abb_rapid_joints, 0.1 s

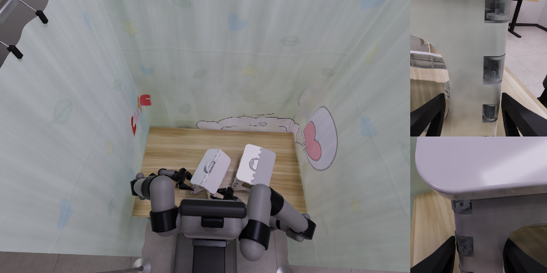R joints 9 62 -57 -103 17 -41 -18, 203 -20 126, 34 94 -10, 92 -35 -15, 42. L joints -24 33 -73 -43 51 -57 -88, 252 95 96, -39 -91 -13, -92 37 14, 49. Camera -119 22 1350, 49 2 -87, 5 -100 1
T_ROB_R: MoveAbsJ [9.2,61.9,-57.3,-102.9,17.1,-41.4,-17.6], vmax, fine, tool0;
T_ROB_R: g_MoveTo 41.5;
T_ROB_L: MoveAbsJ [-23.5,33.1,-72.6,-43.4,51.0,-57.3,-87.9], vmax, fine, tool0;
T_ROB_L: g_MoveTo 49.2;

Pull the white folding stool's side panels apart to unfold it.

T_ROB_R: MoveAbsJ [9.1,63.8,-56.8,-102.6,18.4,-43.5,-18.0], vmax, fine, tool0;
T_ROB_R: g_MoveTo 34.9;
T_ROB_L: MoveAbsJ [-23.8,35.1,-70.4,-43.5,49.8,-57.5,-87.4], vmax, fine, tool0;
T_ROB_L: g_MoveTo 43.3;
